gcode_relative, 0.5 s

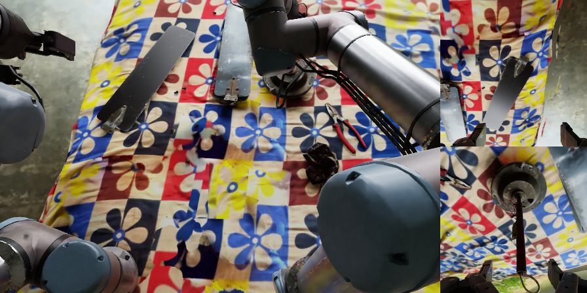R 609 -173 317, 53 -48 -70, 64 76 -3, 70. L 371 359 426, 50 -2 -87, 3 100 -1, 88. Camera -49 33 873, 45 -2 -89, 1 -100 2

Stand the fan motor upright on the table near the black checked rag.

T1 G91 G1 X0.2 Y-1.3 Z-1.0 A0.0 B0.0 C0.0 S69.9
